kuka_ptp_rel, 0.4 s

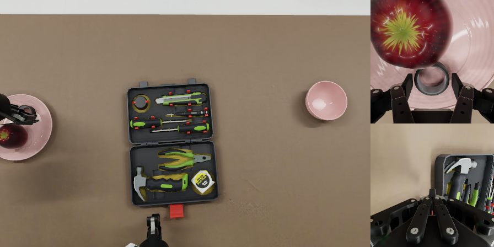R joints -38 -27 102 -136 -3 155 -22, 308 71 48, 50 3 -87, 86 5 50, 0. L joints 10 16 -7 -116 -3 137 -144, 610 469 28, 8 -6 -100, 46 89 -2, 62. Camera 439 7 869, 16 -2 -99, -1 -100 2

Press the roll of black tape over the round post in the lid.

R: PTP_REL {A1 0.04, A2 0.00, A3 -0.08, A4 -0.01, A5 0.00, A6 0.00, A7 0.00}
R: GRIP(0.0)
L: PTP_REL {A1 -0.18, A2 0.07, A3 0.16, A4 0.01, A5 -0.02, A6 0.08, A7 0.02}
L: GRIP(62.0)
